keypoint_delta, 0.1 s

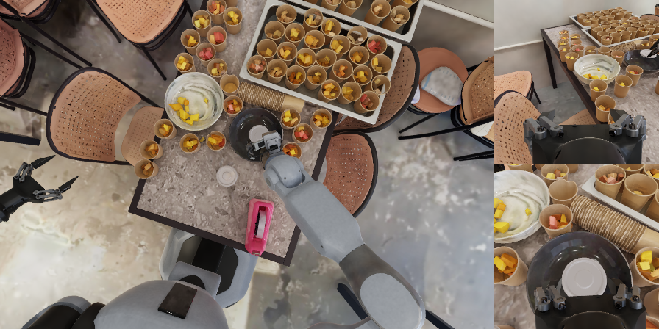R 45 963 146, -16 87 47, 95 0 32, 74. L -522 790 32, 53 59 61, 75 1 -66, 90. Camera 1053, 0 100 5, 100 0 0

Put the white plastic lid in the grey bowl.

R499501502506500503495500498
